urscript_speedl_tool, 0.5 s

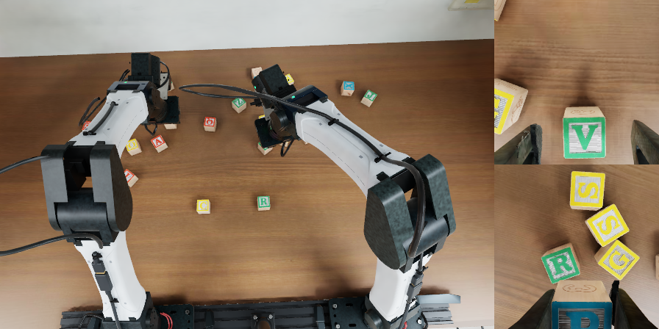R 64 700 348, -9 96 28, 95 0 31, 29. L -219 744 430, -2 93 36, 100 0 6, 54. Camera 793, -1 93 36, 100 1 0

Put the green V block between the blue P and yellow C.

speedl(in_tool([-0.202, -0.176, -0.023, -0.11, 0.01, 0.27]), a=5) # right
rq_move(207) # right
speedl(in_tool([-0.026, 0.001, 0.053, 0.00, -0.09, 0.02]), a=5) # left
rq_move(109) # left
